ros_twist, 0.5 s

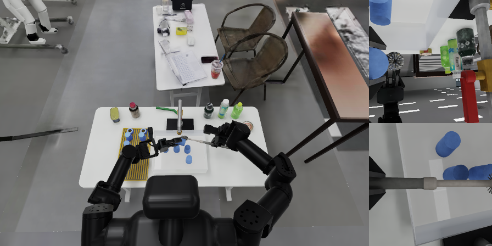R 492 -226 119, 4 30 -95, 99 -14 -1, 15. L 491 -13 154, 33 -93 -15, -3 -17 98, 37. Camera -7 -29 1252, 49 -1 -87, -1 -100 1

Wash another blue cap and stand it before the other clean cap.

right_twist: {linear: {x: 0.010, y: 0.080, z: 0.017}, angular: {x: 0.00, y: 0.00, z: 0.00}}
right_gripper: {position: 0.000}
left_twist: {linear: {x: 0.000, y: 0.000, z: 0.000}, angular: {x: 0.00, y: 0.00, z: 0.00}}
left_gripper: {position: 0.022}
